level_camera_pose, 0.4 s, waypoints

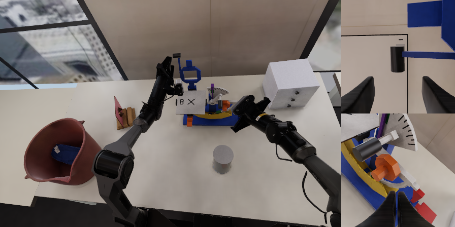R 148 672 404, -31 59 75, 79 -29 55, 0. L -107 558 581, 34 -14 93, 1 99 14, 52. Camera 892, -16 84 52, 98 18 0
R537668351469559575579471555000 L473640395534486593501599514052

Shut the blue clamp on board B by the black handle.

R551681360479578559593497537000
